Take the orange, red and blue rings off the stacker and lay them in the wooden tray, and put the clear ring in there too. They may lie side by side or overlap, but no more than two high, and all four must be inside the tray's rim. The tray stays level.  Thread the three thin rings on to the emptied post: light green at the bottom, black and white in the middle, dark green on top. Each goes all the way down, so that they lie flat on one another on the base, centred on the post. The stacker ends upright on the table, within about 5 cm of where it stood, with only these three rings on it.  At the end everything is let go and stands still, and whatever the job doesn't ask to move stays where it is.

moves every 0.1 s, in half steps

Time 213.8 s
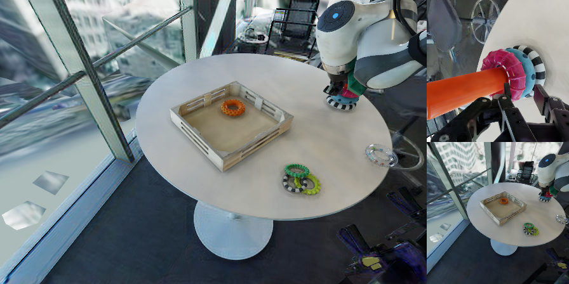C547 R615593407558572538441569459035e618470300

R499508514
R499504510
R498500504
R498496502
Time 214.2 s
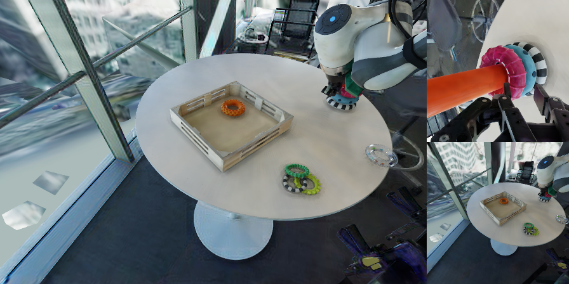C547 R615594409558572539441570460035e618471301

R500496500
R500496498
R500498496
R500498496
R500498496
R500498496
R500498496
R500498496
R500498496
R500498496
R500498496
R502498496
R502498496
R502498496
R502498496
R510508501
R517520509
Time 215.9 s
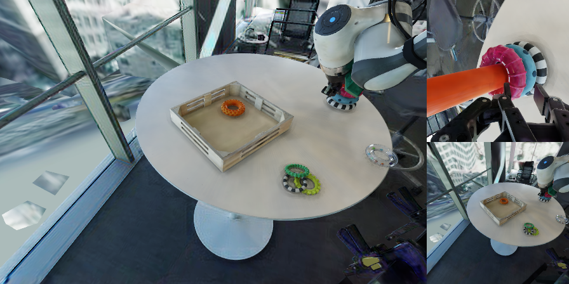C547 R615594409558571539441570459035e618471301

R521528513
R523536516
R519538519
R517538521
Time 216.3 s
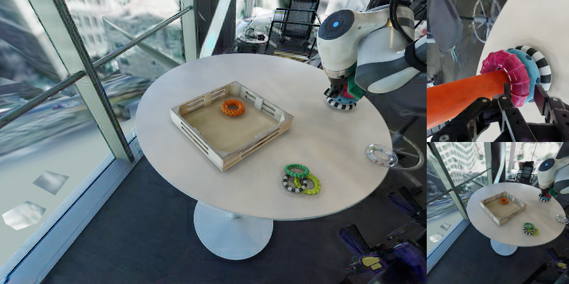C547 R618597409558571539441570460035e618472302

R511530519
R505524518
R501518518500498502473
R499516518500498502473
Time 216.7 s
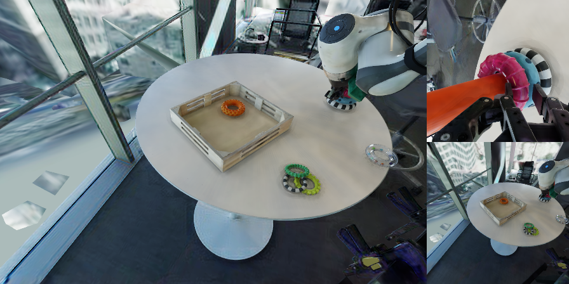C547 R619598409558571539441570459028e618473303

R499514516500500502476
R499518514500500502484
R499518512500500502484
R501522508498500500490
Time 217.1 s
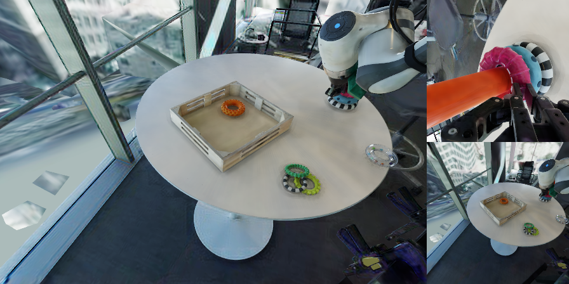C547 R619597411558571540441570460010e618473303

R507506491
R512488477
R510458475
R508430475
